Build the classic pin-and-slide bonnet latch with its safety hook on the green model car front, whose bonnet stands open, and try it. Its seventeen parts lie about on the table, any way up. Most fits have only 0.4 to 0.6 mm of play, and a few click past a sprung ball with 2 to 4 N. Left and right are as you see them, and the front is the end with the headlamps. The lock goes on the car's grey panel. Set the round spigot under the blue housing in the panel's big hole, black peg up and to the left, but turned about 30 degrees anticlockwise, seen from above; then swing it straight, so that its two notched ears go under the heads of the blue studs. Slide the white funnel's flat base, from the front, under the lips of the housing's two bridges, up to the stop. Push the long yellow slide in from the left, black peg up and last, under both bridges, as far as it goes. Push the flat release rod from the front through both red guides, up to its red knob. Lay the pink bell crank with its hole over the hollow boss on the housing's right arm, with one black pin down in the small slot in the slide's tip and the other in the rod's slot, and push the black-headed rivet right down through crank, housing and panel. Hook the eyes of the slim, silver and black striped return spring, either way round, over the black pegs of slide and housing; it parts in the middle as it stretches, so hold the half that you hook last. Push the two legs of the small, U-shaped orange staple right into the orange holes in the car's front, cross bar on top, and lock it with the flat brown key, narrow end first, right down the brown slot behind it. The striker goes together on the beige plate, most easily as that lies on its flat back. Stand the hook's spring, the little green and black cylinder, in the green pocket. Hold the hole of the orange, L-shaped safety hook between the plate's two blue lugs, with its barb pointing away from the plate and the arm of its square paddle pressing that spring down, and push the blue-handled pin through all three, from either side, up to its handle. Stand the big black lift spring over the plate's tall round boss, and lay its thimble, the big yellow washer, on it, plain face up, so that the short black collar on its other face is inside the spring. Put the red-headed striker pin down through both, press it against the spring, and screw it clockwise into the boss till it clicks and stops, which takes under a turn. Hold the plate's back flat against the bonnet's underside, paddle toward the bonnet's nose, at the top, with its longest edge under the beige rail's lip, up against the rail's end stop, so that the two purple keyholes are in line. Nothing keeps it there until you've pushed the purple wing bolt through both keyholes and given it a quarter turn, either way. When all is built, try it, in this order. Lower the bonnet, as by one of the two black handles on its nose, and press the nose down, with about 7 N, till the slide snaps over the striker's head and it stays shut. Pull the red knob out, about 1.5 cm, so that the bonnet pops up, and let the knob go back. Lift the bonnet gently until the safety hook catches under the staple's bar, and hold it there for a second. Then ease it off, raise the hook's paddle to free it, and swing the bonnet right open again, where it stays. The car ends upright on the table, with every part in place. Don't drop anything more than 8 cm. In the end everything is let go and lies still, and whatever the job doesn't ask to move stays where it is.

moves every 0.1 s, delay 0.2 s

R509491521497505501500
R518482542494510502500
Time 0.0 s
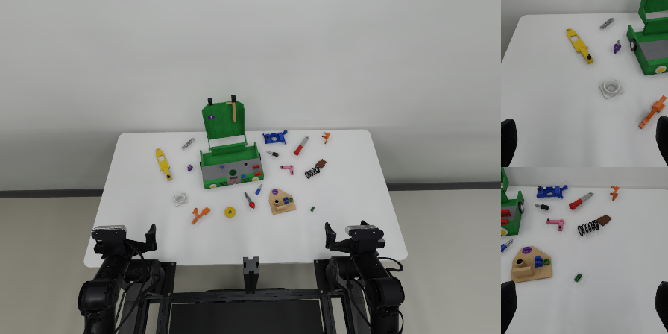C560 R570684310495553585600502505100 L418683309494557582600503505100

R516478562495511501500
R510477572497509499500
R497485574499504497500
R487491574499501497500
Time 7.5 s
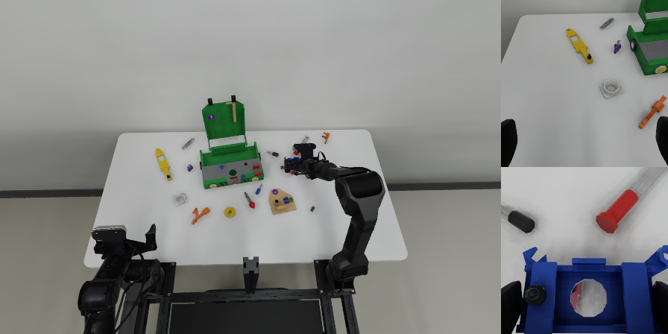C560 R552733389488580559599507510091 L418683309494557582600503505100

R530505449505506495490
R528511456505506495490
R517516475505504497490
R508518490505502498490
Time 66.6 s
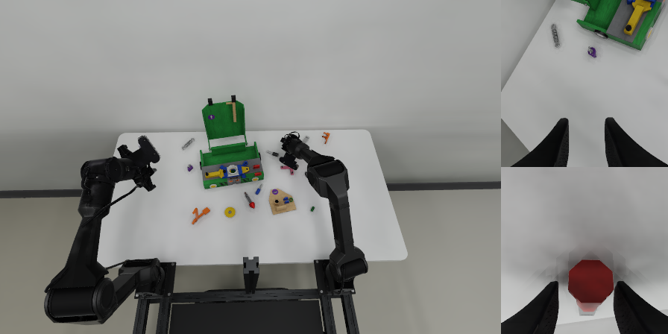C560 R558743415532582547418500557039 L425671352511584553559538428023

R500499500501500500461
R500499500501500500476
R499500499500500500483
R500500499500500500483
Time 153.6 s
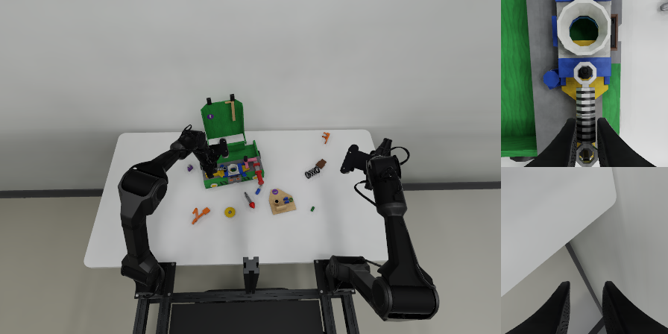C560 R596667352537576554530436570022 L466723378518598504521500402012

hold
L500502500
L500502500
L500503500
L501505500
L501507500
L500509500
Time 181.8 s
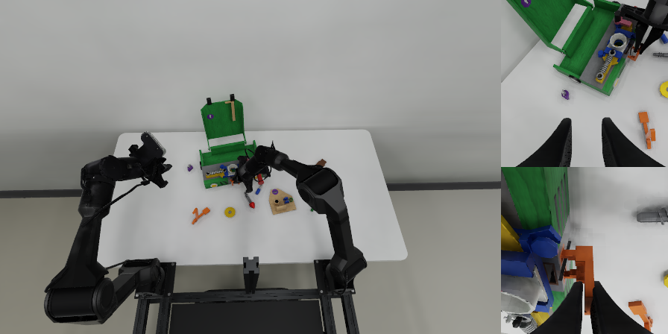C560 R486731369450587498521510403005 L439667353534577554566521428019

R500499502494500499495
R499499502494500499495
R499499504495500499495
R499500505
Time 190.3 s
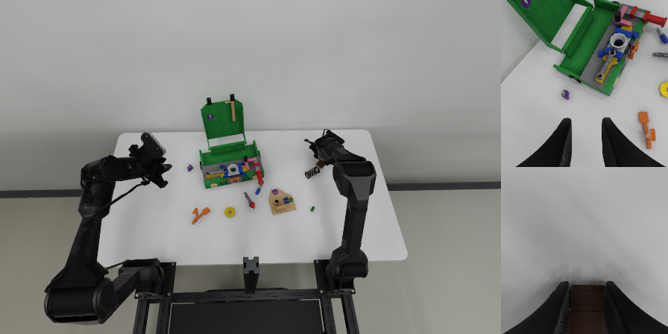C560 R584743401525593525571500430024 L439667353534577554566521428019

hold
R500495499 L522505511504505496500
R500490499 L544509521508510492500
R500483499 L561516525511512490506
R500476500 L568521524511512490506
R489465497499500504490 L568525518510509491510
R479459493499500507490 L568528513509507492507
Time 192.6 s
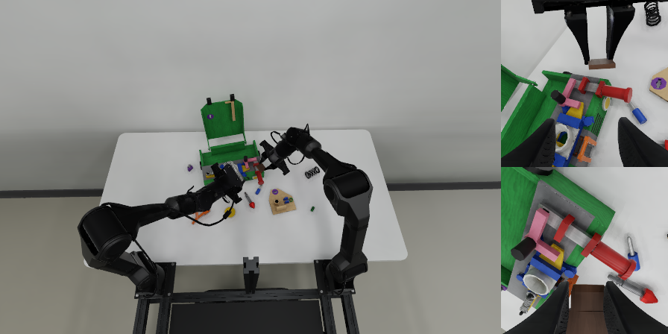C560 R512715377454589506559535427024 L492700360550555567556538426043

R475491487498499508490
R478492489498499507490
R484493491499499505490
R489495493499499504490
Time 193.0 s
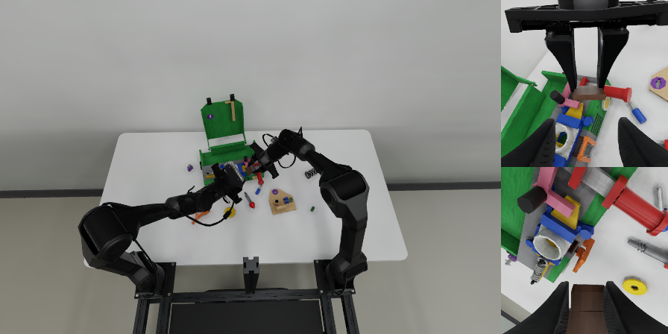C560 R502712373446584502556538426024 L493700360550555566555538426043

R493496495
R495497496
R496498496
R496497496
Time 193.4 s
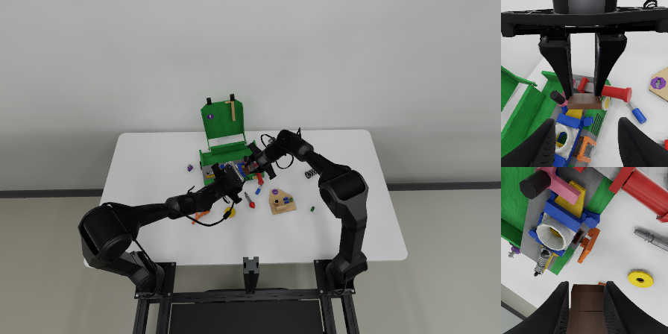C560 R500711372444583501555538426024 L493700360550555566555538426043

R497498497
R498498497
R499498498
hold
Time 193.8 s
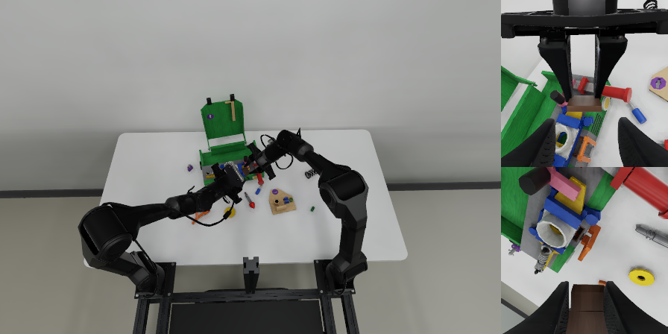C560 R499711371443582500555539426024 L493700360550555566555538426043

hold
hold
hold
hold
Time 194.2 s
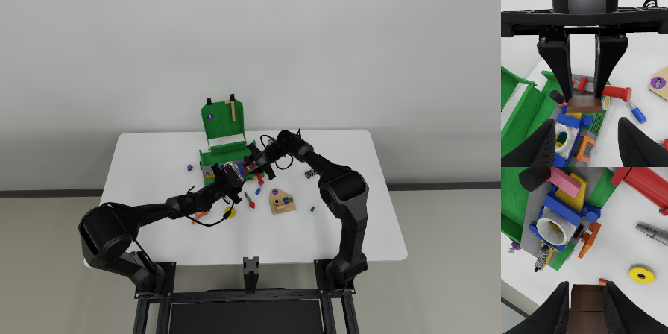C560 R499711371442582500555539426024 L493700359550556566555538426043

L503504505499500500500
L506507509
L508508513499500500500
L508505514
L507502513500500500500
L504499509
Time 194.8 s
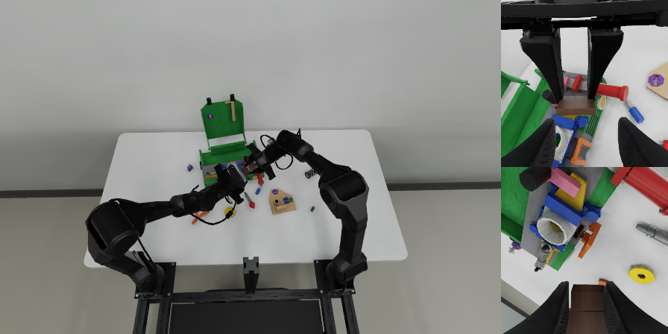C560 R499711371442582500555539426024 L495704361550558565554538425043

L504499509
L504500508
L505501509499500499500
L505503509
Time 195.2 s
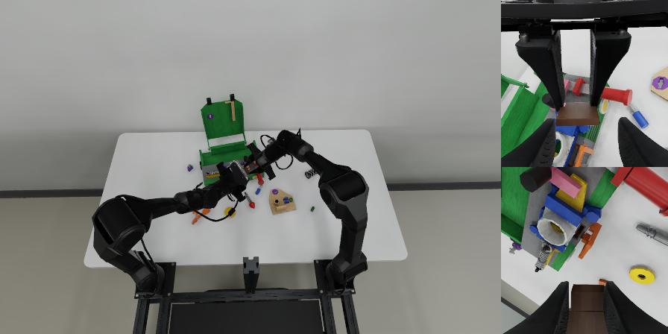C560 R499711371442582501554539426024 L496705363550558565554538425043

R498500497 L505503508
R496500495 L503503506
R495499494 L502502505
R495499494 L501502504
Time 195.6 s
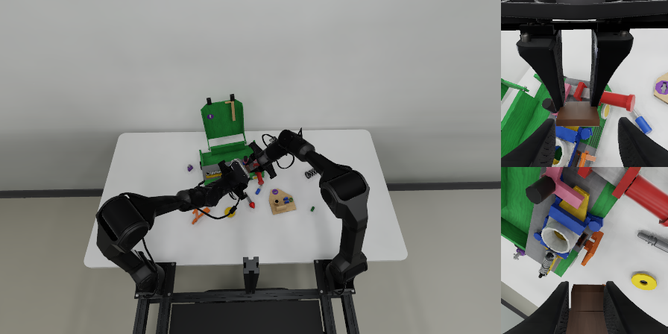C560 R501711373443582503553540425024 L497706365550557565554538425043

R495499494 L501502504
R495499494 L501502504
R495499494 L501502504
R496499495 L501502504
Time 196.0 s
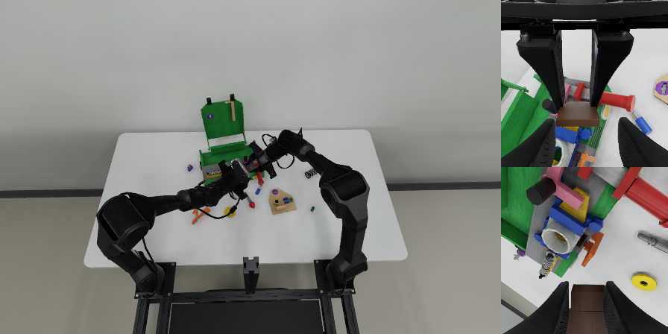C560 R501711373443582503553540425024 L497706365550557565554538425043

R496499495 L501502504
R496499495 L501502504
R496499495 L501502504
R496499495 L501502504
R496499495 L501502504
R496499495 L501502504
R496499495 L501502504
R496499495 L501501504
R496499495 L501502504
R496499495 L503502506499501501500
R496499495 L504502509
R496499495 L505502510499502501500
R496498495 L505501509
R495498493 L504500508
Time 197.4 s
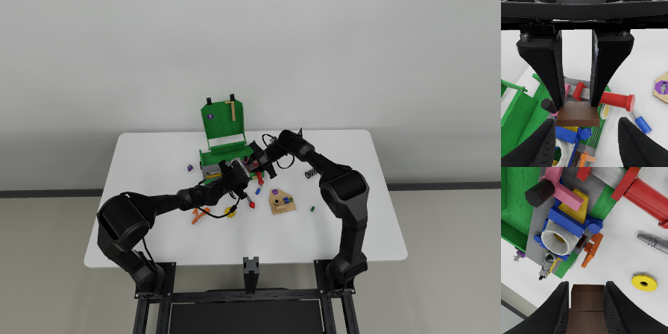C560 R501712374443582504552540425024 L497706365551558564553537424043

R494497492500497500490 L503500507
R494497492500496500490 L503500506
R493497492499496501490 L503500506
R493497492499496501490 L502500506
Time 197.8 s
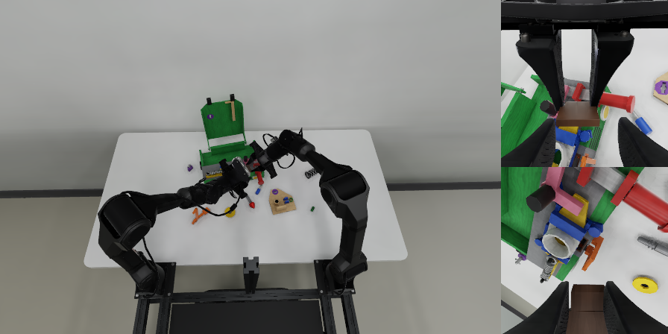C560 R501712374443582504552540424024 L498706366551559563552537423043

R493497492499496501490 L502500507
R493497492499496501490 L502500507
R493497492500496501490 L503500506
R493497492500496501490 L503499506
R493497492500496501490 L502500506
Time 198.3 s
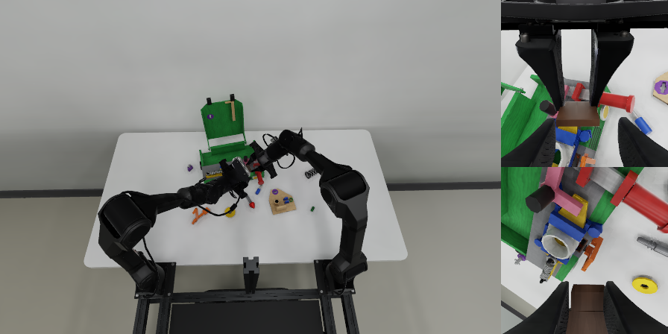C560 R502712374444582504552539424024 L498706366551559563552537423043

R493497492499496501490 L502500507
R493497492499496501490 L502500507
R493497492500496501490 L502499507
R493496492500496501490 L502499506
R493496492500496501490 L502499506501500500460
R493496492500496501490 L502499506501500500460
R493496493499497501490 L503501505501500500472
R491494495 L506502501500501501492
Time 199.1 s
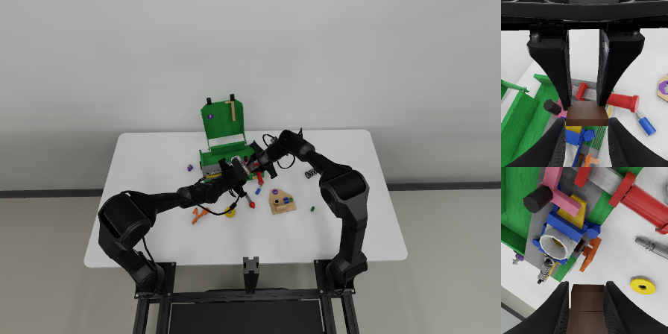C560 R502713373444583503554539425024 L497706367550558564554537424018

R491492496 L506502500
R491492496 L506502500
R491492496 L507502500
R492492496 L507502500
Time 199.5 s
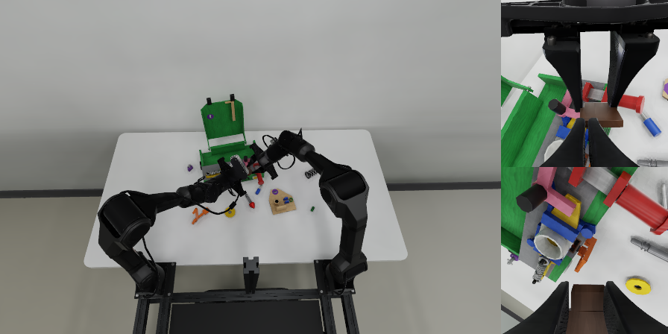C560 R502713373445583502554538425024 L496706368550558565554538425000

R492492496 L507502500
R492492496 L507502500
R492492496 L506502500
R492492496 L507502500
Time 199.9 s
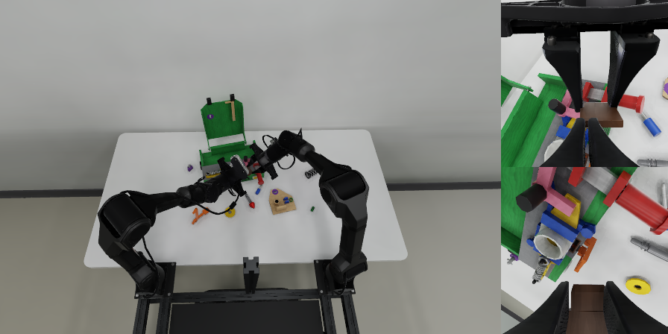C560 R502713373445583502554538425024 L496706368550558565554538425000

R491492496 L507502500
R492492496 L506502500
R492492496 L506502500
R491492496 L507502500
R491492496 L507502500
R492492496 L506502501
R492492496 L507502500
R492492496 L507502500
R491492496 L505501497500501500500
R491492496 L504500494500501499500
R491492496 L504500494
R492492497 L503500492
R493492499 L503499491500501498500
R493492500 L503499490
R494492502 L503498492500501499527
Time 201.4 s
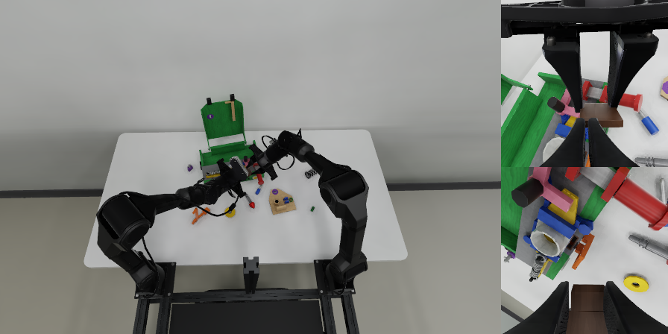C560 R501713372445583501556537426024 L496706367550557565555537425000

R496492504502502502490 L504498493500502500527
R497493504502502502490 L503498494500502500540
R499496503 L500497496499501500529
L499498499499500500516
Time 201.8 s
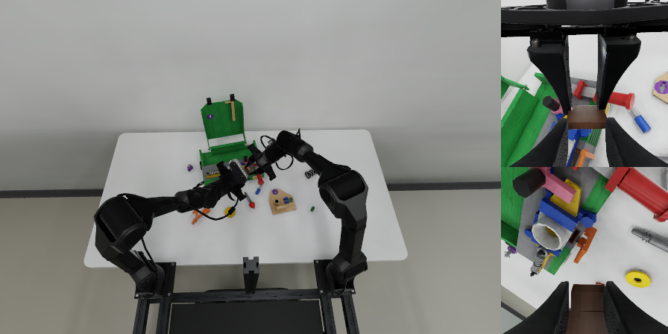C560 R500712371443582501555538426024 L496705364551556565554537425031

R503501499 L499498501
R503502499 L499498502
R503502499 L498499502
R503503499 L498499503
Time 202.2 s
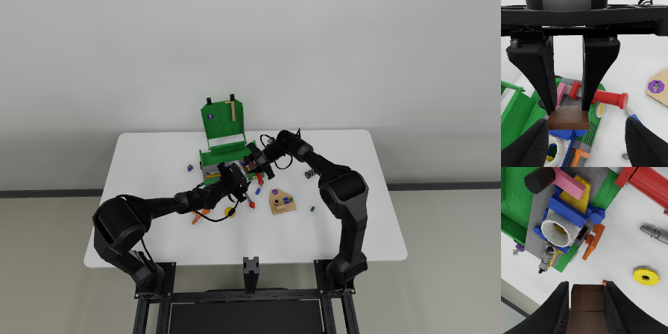C560 R499711372442581502553540425024 L497705362552557564553537424053

R503503499 L499499502
R503503500 L499499502
R503502500 L499499502
R503502500 L499499502
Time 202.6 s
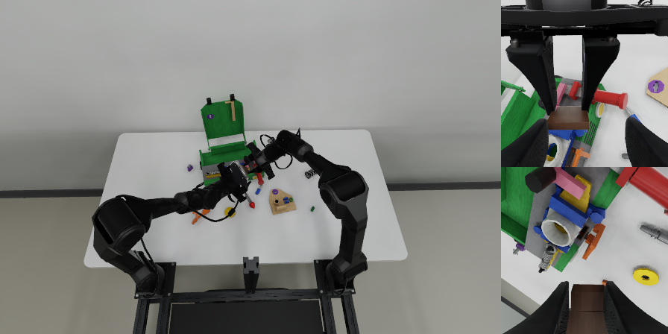C560 R499710372442581502553540426024 L497705362552557564553537424054

R502502500 L499499502
R502502500 L499499502
R502502500 L499499502
R502502500 L499499502
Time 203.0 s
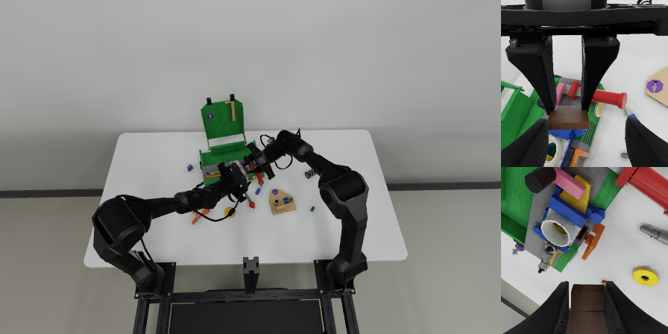C560 R499711372442582502554540426024 L497705362552557563553536423054

R502501500
R502501500
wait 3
L498498502501499501500
L497497504
L495496505502499502500
R502502508501503500490 L498495502502500503500
R503502511502504500490 L502499501
R503502510501504500490 L506501501
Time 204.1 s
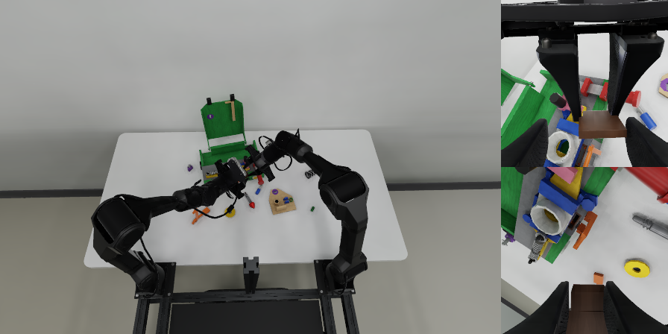C560 R498710368442582498557538427024 L494704365549557566555538426054

R503502508501503500490 L507502501
R502502506 L508503501
R501502504 L508504501
R501502503 L509504501
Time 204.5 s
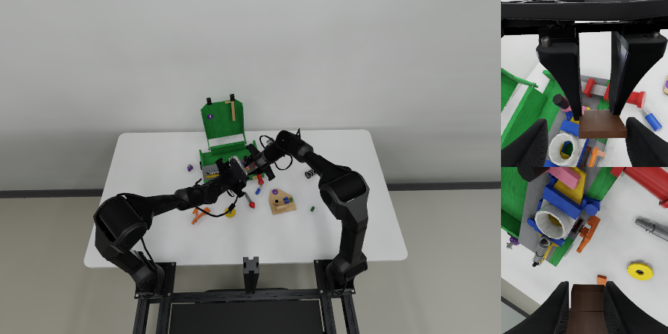C560 R498710370442582500556539427024 L495705367548557566555539426054

R500502502 L507503499
L506501497
L505500496
L505499496
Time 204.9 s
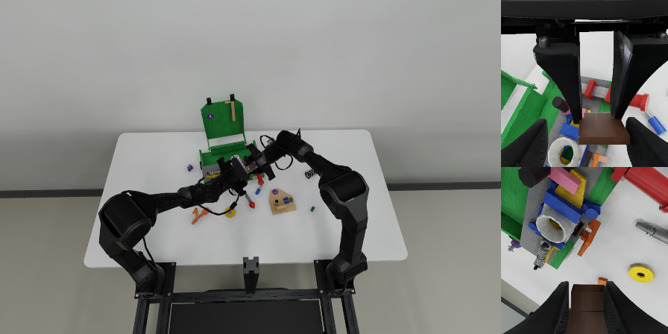C560 R499711370442582500555539426024 L496706368548558566555539426054

L505499495
L505499495
L504499496
L503499497
